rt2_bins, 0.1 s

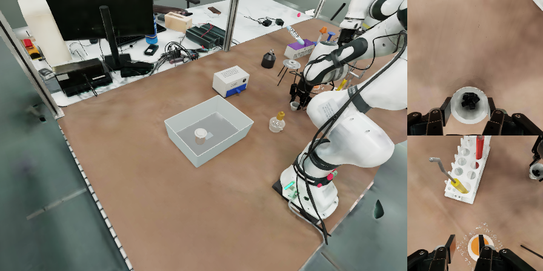R 300 -153 189, -24 20 -95, 65 76 0, 37. L 296 136 32, 0 -1 -100, -97 25 0, 56. Camera -57 1133 788, 48 -45 -76, -62 -78 7

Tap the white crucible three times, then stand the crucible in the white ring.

0 128 128 128 128 128 128 147 129 128 132 128 127 128 211
